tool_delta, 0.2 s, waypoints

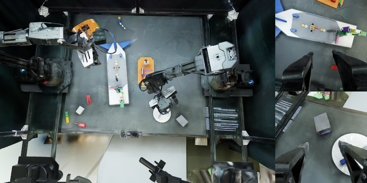R 183 889 70, 61 54 -58, -79 34 -51, 57. L -184 731 283, 37 93 -2, 32 -15 -93, 36. Camera 963, 0 98 18, 100 0 0

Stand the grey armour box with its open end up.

R511496542500515470501 L443502458500510531501
